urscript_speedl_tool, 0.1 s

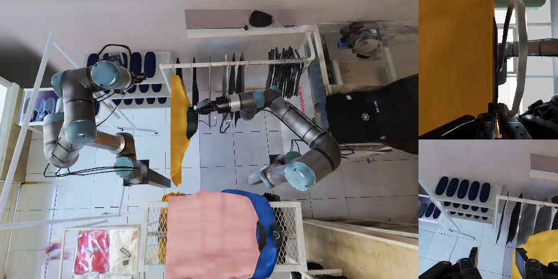R -315 834 475, -9 89 44, 98 0 21, 53. L -80 931 390, -99 3 -16, -3 -100 0, 7. Camera 1492, 0 96 26, 100 0 0

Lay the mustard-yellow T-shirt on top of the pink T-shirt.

speedl(in_tool([0.003, -0.004, -0.002, -0.02, 0.00, -0.07]), a=5) # right
rq_move(102) # right
speedl(in_tool([0.003, 0.007, -0.002, 0.00, 0.00, 0.00]), a=5) # left
rq_move(255) # left
